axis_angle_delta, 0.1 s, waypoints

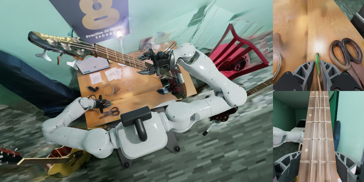R 302 -90 557, 6 100 -4, 100 -6 -1, 53. L 275 173 12, -11 -68 -73, -98 17 -1, 10. Camera 17 8 1245, 23 -7 -97, -31 -95 -1

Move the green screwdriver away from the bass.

right position: 0.1 -0.2 0.4; rotation: -0.19 -0.80 -0.57 0.6; gripper: 1.2
left position: -0.1 0.0 0.0; rotation: 0.20 0.70 0.68 0.3; gripper: 2.3
